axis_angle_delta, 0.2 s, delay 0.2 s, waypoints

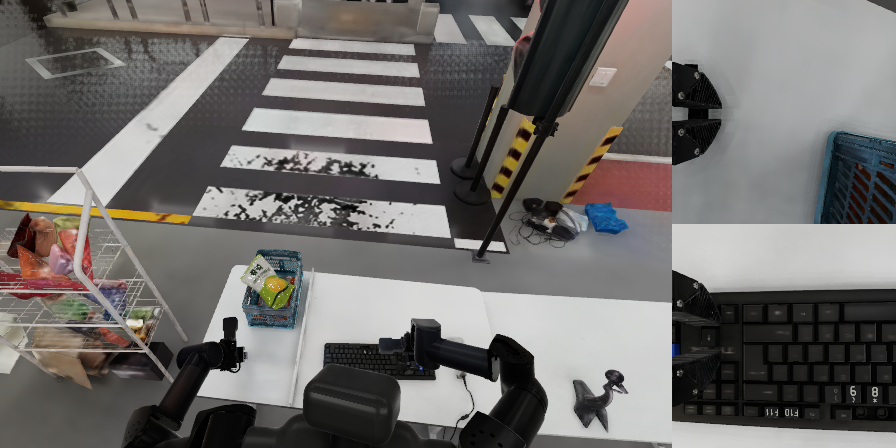R 412 -230 38, 4 1 -100, 100 5 4, 23. L 406 419 21, 35 6 -94, 19 -98 0, 9. Camera -101 31 1332, 69 3 -72, 6 -100 2

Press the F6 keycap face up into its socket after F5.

right position: 0.0 -0.1 -0.6; rotation: 0.00 0.31 -0.95 0.3; gripper: 2.3
left position: 0.1 0.0 0.0; rotation: -0.06 0.79 -0.61 0.3; gripper: 0.0
